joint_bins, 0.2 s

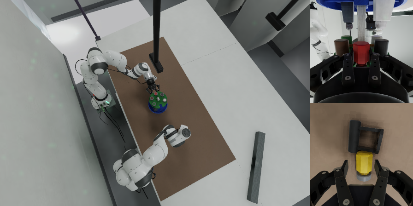R joints 19 9 -11 -129 2 137 -84, 522 -329 33, -4 -1 -100, 100 2 -4, 60. L joints 18 11 -29 -129 -87 97 -40, 485 96 211, -8 -100 -2, 100 -8 0, 35. Camera 273 -331 1453, 13 28 -95, 91 -42 0

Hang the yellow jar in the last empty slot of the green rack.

128 128 128 128 128 128 128 174 128 128 128 128 128 128 128 1
